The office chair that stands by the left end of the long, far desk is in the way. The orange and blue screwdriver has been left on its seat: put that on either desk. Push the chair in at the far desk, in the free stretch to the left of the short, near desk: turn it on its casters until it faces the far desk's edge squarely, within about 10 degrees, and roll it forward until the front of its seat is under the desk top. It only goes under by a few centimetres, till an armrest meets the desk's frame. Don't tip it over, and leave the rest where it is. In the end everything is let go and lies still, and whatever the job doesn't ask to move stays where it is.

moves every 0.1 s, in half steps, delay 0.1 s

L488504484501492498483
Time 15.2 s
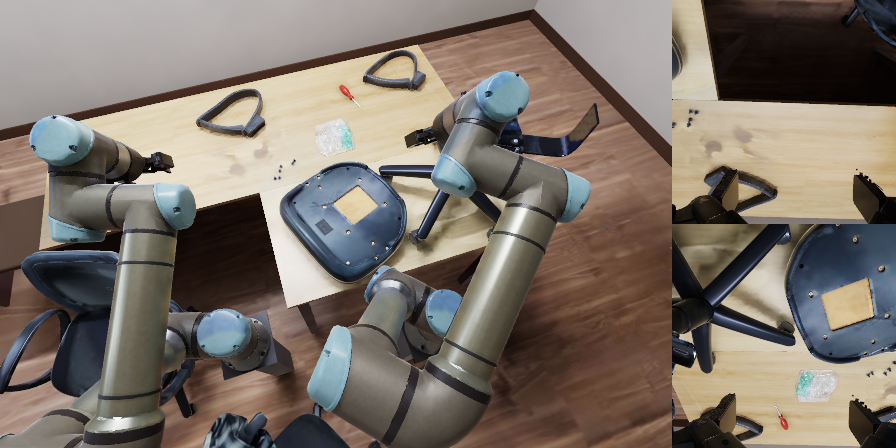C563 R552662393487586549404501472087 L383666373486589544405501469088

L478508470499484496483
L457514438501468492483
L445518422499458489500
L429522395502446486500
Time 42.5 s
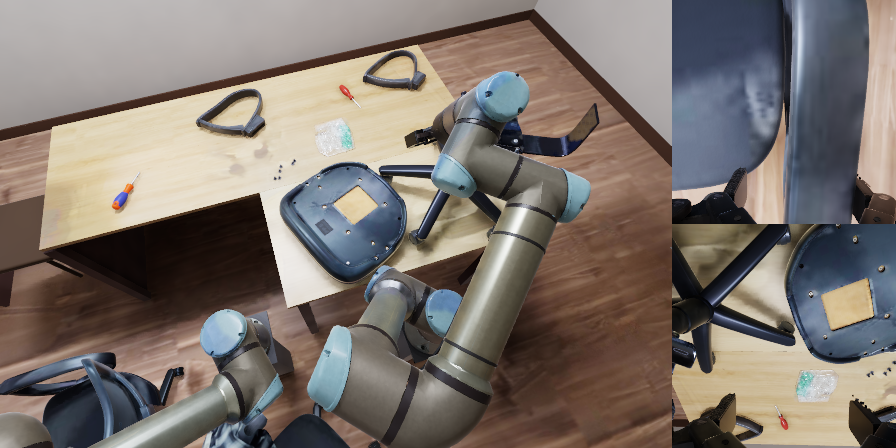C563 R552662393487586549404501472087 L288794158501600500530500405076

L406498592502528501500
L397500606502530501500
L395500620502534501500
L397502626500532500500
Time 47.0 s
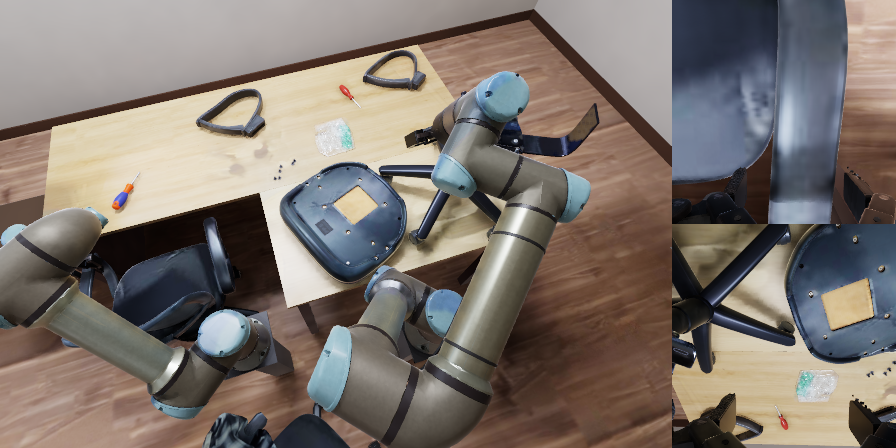C563 R552662393487586549404501472087 L268787350501600500405501470076

L534392427500512500500
L558386430500530500500
L573392437500544500500
L588398442502558501500
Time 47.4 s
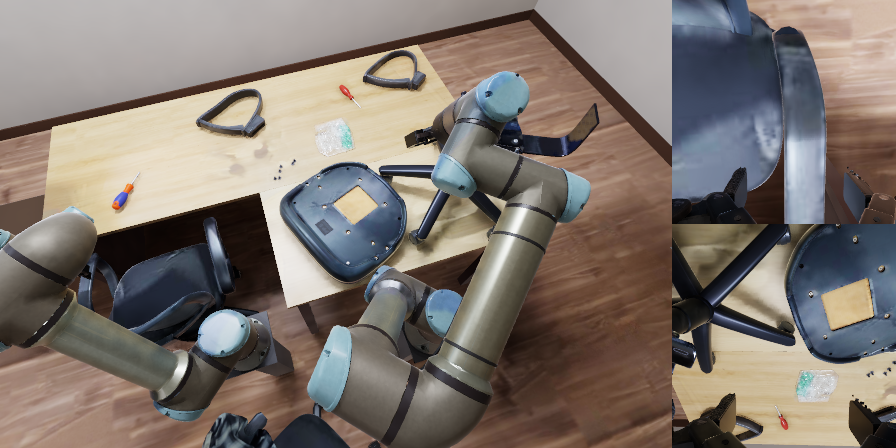C563 R552662393487586549404501472087 L279765337501600500401501490076

L587398444500560500500
L589398445500560500500
L589400445499560502500
L589402445500560500500
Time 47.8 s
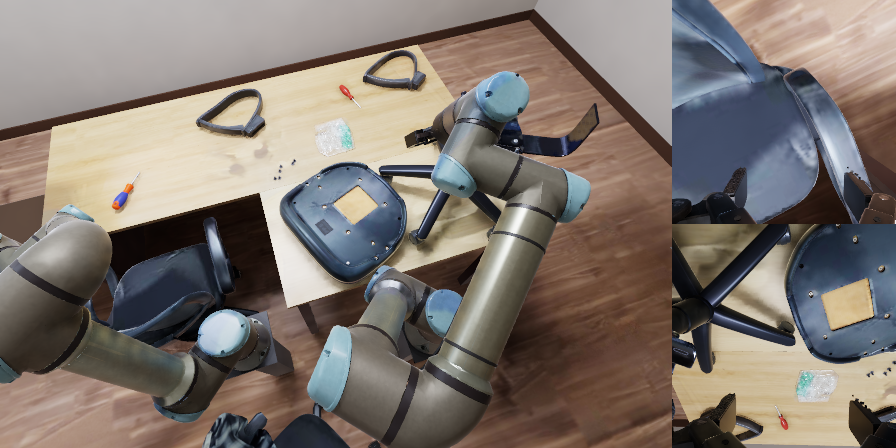C563 R552662393487586549404501472087 L296747327501600500404500528076

L590400443500560500500
L590404441500562500500
L594410436499562502500
L597422426500564500500
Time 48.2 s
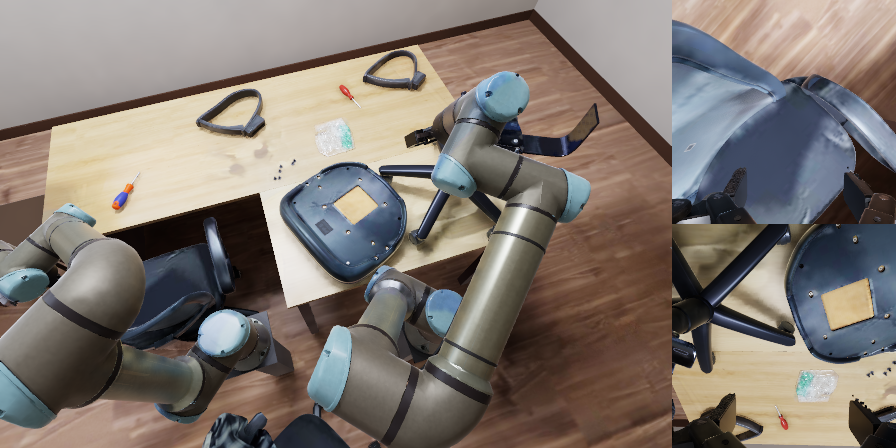C563 R552662393487586549404501472087 L310732318501600500419500558076

L600432418500564500500
L599456406500564500500
L599472401500562500500
L585488405500554500500
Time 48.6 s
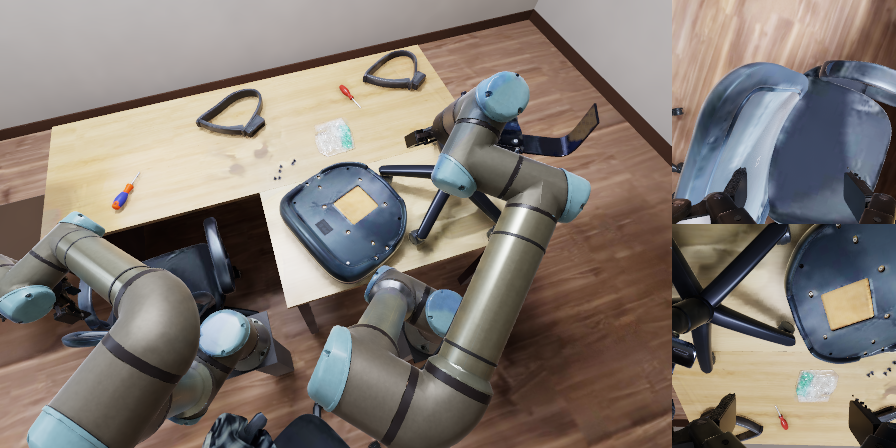C563 R552662393487586549404501472087 L328723302500600500448500585076

L574492419500546500500
L552498443500532500500
L539498458500522500500
L515500480500510500500
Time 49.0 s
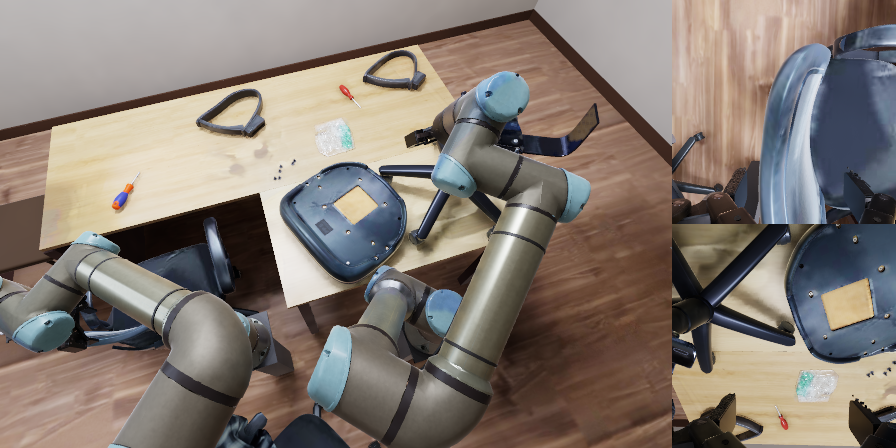C563 R552662393487586549404501472087 L339721290501600500469500595076

L507500490
hold
hold
L500516500
L502530501
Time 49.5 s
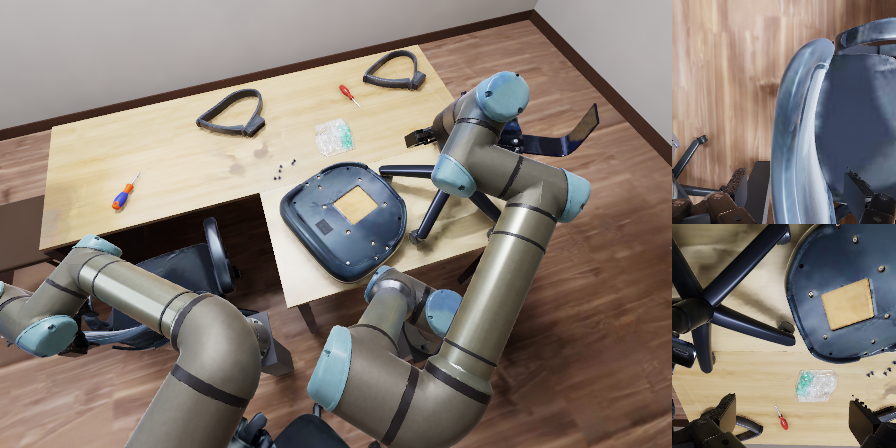C563 R552662393487586549404501472087 L340722289500600500471500596076

L502554501
L502564501
L502574501
L501572503
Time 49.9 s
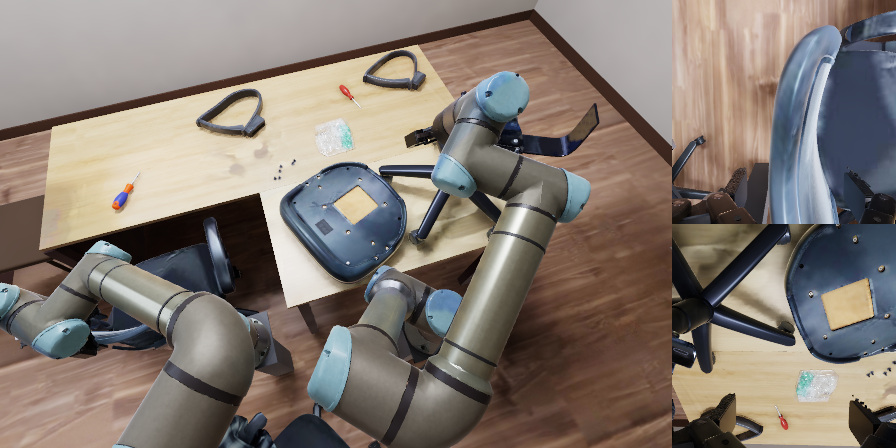C563 R552662393487586549404501472087 L341732289500600500471500596076

L499562504
L498550506
L496530511
L495520517
